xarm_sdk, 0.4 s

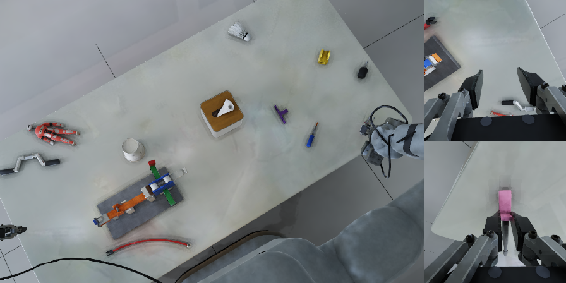R 225 -653 37, 30 -33 -89, 75 66 1, 16. L 443 476 189, 1 -24 -97, 46 86 -21, 44. Camera 143 0 1365, 21 -12 -97, -48 -88 0
right.set_servo_cartesian([225.4, -652.5, 36.9, 179.3, 26.5, 130.9])
right.set_gripper_position(134)
left.set_servo_cartesian([442.6, 476.1, 189.3, -167.6, 6.9, 153.2])
left.set_gripper_position(377)

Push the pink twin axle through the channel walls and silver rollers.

right.set_servo_cartesian([228.6, -634.7, 74.4, 176.8, 25.5, 131.3])
right.set_gripper_position(0)
left.set_servo_cartesian([439.2, 461.2, 191.9, -168.1, 4.2, 160.9])
left.set_gripper_position(289)
